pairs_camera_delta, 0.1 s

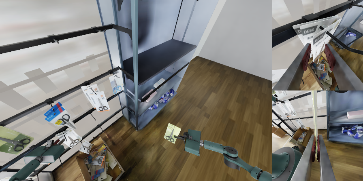R 290 331 669, -78 2 62, 55 -46 70, 2. L -513 342 627, -3 -16 99, 100 -5 2, 25. Base. Camera 1383, 0 -68 -73

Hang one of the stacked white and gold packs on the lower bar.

R: position x=+0 y=+0 z=+0 rotation rx=-0.1 ry=-0.1 rz=+0.0 grip=-2 | L: position x=-1 y=-1 z=+2 rotation rx=+0.0 ry=+0.5 rz=+0.6 grip=+1 | base forward=+0 left=+0 turn_left=+0.0
